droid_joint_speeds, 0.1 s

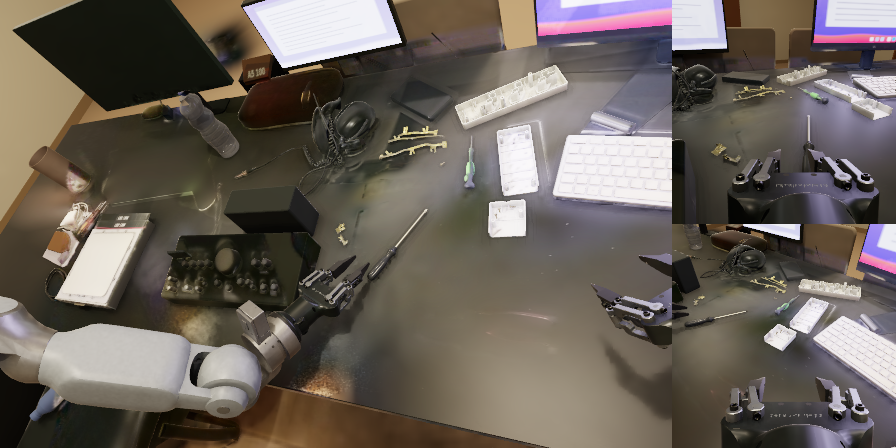R joints -37 -7 -35 125 69 -7 -4, 397 -255 157, 61 48 -64, 62 -79 0, 61. L joints 16 -29 88 -110 -60 -30 -41, 450 141 44, 85 -39 -36, -41 -91 3, 33. Camera 146 -206 710, 44 48 -76, 23 -88 -41

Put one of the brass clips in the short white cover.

[0.00, 0.00, 0.00, 0.00, 0.00, 0.00, 0.00, 0.40, -0.05, -0.08, -0.19, -0.26, -0.61, 0.28, -0.46, 0.67]
